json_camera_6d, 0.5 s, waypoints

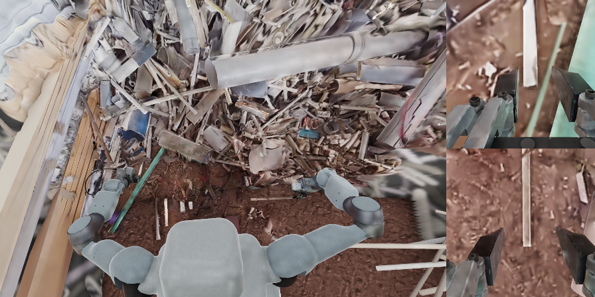R 406 264 1417, -33 40 85, -5 -91 41, 50. L -548 174 1538, 7 -11 99, 99 16 -6, 31. Camera 1522, -1 -41 -91
{"right": {"position": [0.406, 0.264, 1.417], "rotation": [-0.943, -0.093, -0.320, -0.050, -0.911, 0.410], "gripper": 0.050}, "left": {"position": [-0.548, 0.174, 1.538], "rotation": [0.148, -0.982, -0.119, 0.986, 0.156, -0.055], "gripper": 0.031}}

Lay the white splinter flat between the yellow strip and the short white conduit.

{"right": {"position": [0.406, 0.264, 1.418], "rotation": [-0.943, -0.093, -0.319, -0.049, -0.911, 0.409], "gripper": 0.050}, "left": {"position": [-0.549, 0.171, 1.569], "rotation": [0.146, -0.982, -0.117, 0.987, 0.153, -0.051], "gripper": 0.030}}
